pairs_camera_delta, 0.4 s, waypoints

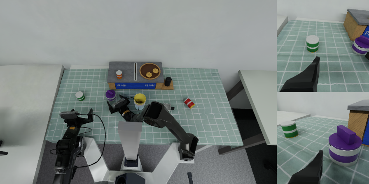R -159 53 984, -59 -58 57, 81 -47 36, 87. L -323 111 839, 3 -59 81, 100 -3 -6, 100. Camera 914, 2 -52 -85

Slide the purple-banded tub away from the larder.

R: position x=+2 y=+5 z=+9 rotation rx=+2.7 ry=+2.0 rz=+0.5 grip=-1
